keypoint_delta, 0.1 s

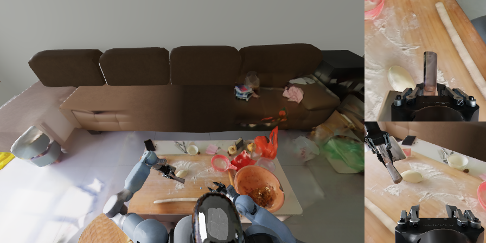R 178 1118 426, -48 63 61, 78 0 62, 54. L -100 1185 517, 53 84 -14, -29 3 -96, 27. Camera 1297, -2 72 69, 100 3 0

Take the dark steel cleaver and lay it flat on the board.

R455502527494503483478503488 L573485509485507511477508456
